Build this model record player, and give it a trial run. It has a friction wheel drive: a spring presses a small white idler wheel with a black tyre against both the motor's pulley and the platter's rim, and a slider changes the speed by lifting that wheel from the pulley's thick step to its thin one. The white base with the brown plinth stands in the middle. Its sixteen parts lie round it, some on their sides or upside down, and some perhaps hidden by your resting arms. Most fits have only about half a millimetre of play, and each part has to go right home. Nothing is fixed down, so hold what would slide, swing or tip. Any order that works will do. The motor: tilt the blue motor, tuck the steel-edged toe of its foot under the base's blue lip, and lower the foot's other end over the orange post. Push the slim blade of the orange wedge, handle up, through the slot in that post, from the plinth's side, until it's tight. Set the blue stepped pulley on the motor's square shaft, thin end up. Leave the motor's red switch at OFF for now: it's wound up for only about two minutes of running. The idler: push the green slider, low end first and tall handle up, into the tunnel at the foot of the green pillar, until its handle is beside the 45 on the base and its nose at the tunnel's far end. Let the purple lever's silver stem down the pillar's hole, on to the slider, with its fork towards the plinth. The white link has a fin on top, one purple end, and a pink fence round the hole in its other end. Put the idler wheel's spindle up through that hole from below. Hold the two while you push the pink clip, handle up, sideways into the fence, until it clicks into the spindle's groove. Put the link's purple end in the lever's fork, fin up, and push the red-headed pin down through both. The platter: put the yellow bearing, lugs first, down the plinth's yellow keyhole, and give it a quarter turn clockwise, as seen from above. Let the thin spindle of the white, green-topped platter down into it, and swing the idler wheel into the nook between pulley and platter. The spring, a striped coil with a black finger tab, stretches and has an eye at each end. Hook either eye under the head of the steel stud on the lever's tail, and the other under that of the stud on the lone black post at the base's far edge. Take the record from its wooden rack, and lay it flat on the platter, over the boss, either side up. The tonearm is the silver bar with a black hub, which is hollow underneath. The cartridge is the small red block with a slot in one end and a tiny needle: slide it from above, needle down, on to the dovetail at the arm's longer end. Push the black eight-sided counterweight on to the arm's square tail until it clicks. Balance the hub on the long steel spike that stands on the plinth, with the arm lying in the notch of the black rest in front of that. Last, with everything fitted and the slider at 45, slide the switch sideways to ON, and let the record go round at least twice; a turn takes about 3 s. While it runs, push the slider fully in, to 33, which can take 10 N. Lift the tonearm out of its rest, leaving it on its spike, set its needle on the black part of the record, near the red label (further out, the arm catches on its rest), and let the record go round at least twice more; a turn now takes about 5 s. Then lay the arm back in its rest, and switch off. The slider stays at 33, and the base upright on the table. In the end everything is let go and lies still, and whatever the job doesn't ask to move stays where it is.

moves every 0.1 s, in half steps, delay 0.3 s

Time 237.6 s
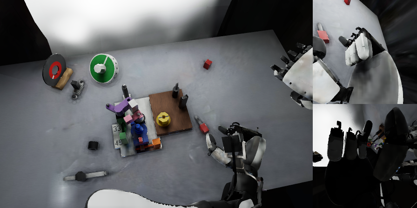C565 R582605314478596515564526427033 L548648296455577546581513558031

L478500525
L484516512498502500500
L496522501496504499500
L491522503496502499500
